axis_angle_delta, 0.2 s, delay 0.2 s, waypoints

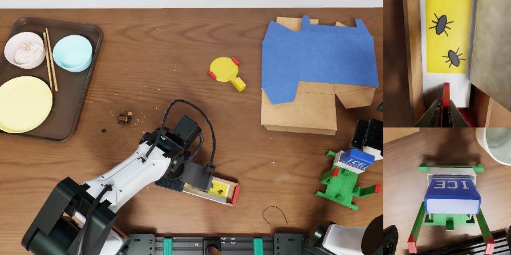R 220 -370 161, -2 1 -100, -38 -93 0, 88. L 184 90 42, -4 -13 -99, -96 29 0, 5. Camera 18 52 908, 33 1 -94, 0 -100 -1

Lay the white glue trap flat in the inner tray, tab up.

right position: 0.0 0.0 0.0; rotation: 0.25 0.96 -0.14 0.7; gripper: 8.8
left position: -0.2 0.2 -0.5; rotation: 0.87 -0.32 -0.38 0.3; gripper: 0.0
